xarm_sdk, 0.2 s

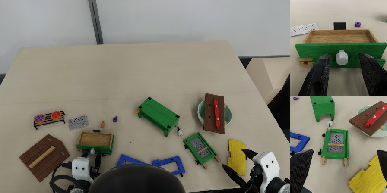R 225 -284 115, 79 46 -41, 51 -86 2, 82. L 286 161 30, 98 -9 -16, -9 -100 2, 37. Camera 19 2 671, 63 -3 -78, -2 -100 2
right.set_servo_cartesian([224.9, -284.1, 114.5, 176.6, -65.5, 34.0])
right.set_gripper_position(850)
left.set_servo_cartesian([285.7, 160.8, 30.4, 173.8, -80.6, 0.8])
left.set_gripper_position(389)

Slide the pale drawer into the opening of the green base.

left.set_servo_cartesian([287.7, 162.6, 28.1, 176.9, -80.4, -2.1])
left.set_gripper_position(0)
